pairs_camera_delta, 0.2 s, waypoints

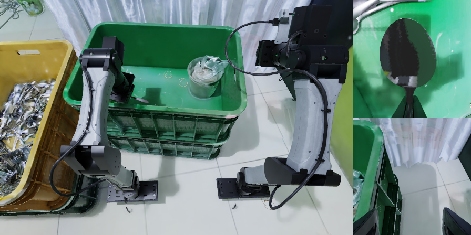R 282 -201 584, 5 -38 92, 100 3 -4, 59. L -181 -80 708, 3 26 97, 28 -93 24, 4. Camera 941, -2 -48 -87

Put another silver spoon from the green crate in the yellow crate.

R: position x=+0 y=+0 z=+0 rotation rx=+0.1 ry=+0.0 rz=+0.0 grip=+1 | L: position x=-1 y=+0 z=+0 rotation rx=+0.0 ry=-0.4 rz=+0.0 grip=-4
